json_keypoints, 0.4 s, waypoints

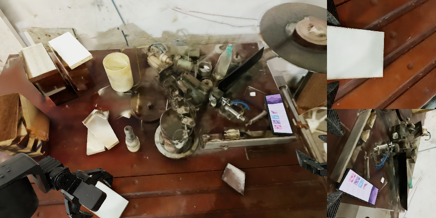R 381 -434 125, 75 31 -58, 41 -91 4, 95. L 262 222 -5, -19 -28 -94, -84 55 1, 95. Camera 171 28 743, 50 -3 -86, -7 -100 0
{"right": {"points": [291.0, -472.1, 194.6, 357.2, -382.2, 122.4, 404.5, -486.5, 126.8]}, "left": {"points": [284.7, 256.2, 107.6, 213.6, 253.4, -4.8, 309.5, 190.7, -5.5]}}

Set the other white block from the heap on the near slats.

{"left": {"points": [304.3, 254.7, 157.7, 233.8, 252.4, 45.0, 329.2, 189.0, 44.8]}}
